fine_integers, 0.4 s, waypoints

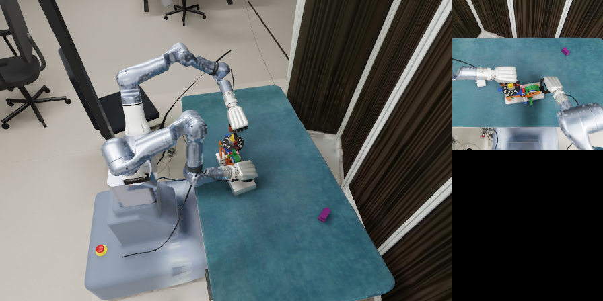R 426 -97 142, -13 70 -70, 98 18 -1, 0, tips -16 102 95, -37 108 127, -34 77 77, -48 82 64, -65 80 58. L 432 82 204, -17 -3 -99, 11 -99 1, 59, tips -4 88 128, 11 136 149, 13 82 72, 32 78 72, 49 80 66. Camera 225 -829 1142, 12 65 -75, 98 -19 -1
42602,-9708,14200,-15740,-18807,-6504,14,-1609,10201,9459,-3738,10811,12725,-3430,7750,7718,-4754,8165,6445,-6525,8034,5820,43186,8157,20394,31084,1679,-2635,5943,-351,8839,12760,1122,13574,14854,1312,8158,7150,3239,7844,7220,4928,8026,6562

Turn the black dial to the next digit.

42603,-9696,14206,-15743,-18802,-6507,0,-1637,10189,9518,-3725,10742,12689,-3420,7750,7701,-4753,8165,6444,-6525,8034,5819,43066,8050,16979,31176,1588,-2649,6617,-357,8907,12701,1124,13554,14853,1312,8159,7149,3239,7844,7220,4928,8026,6561
